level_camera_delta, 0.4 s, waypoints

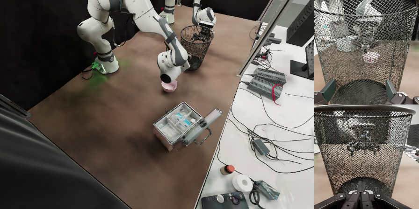R 233 612 862, 52 18 84, 85 0 -53, 0. L 342 604 1047, -50 18 -85, -86 0 51, 88. Camera 768, 1 82 58, 100 -1 0

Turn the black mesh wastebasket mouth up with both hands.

R505499516501498500501 L491499489499500500499
